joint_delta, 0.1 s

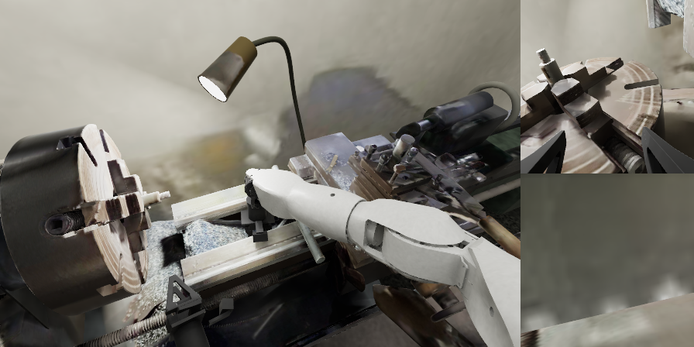R joints -62 -6 92 48 21 51 75, 593 67 -81, -27 -5 -96, -10 99 -2, 37. L joints -39 3 -10 -122 -108 42 -2, 367 252 97, 87 48 8, -6 27 -96, 61. Torso joints -134. Base. Camera 158 62 682, 69 0 -73, 0 -100 0

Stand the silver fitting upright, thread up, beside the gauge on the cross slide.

R500501500499500500493463 L500500500500500500500501
